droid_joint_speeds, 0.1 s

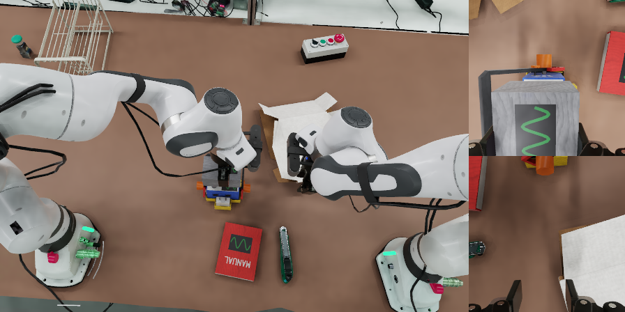R joints 24 -13 35 -159 35 150 -61, 196 -184 122, -8 17 -98, 100 1 -8, 48. L joints -47 1 -23 -132 -1 134 21, 192 50 181, -1 -2 -100, -100 -2 1, 73. Camera -200 1 1110, 43 3 -90, 8 -100 1

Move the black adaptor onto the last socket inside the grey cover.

[0.00, -0.02, -0.01, 0.00, 0.01, -0.02, 0.00, 0.46, -0.01, 0.09, -0.01, -0.02, 0.08, 0.08, -0.08, 0.62]
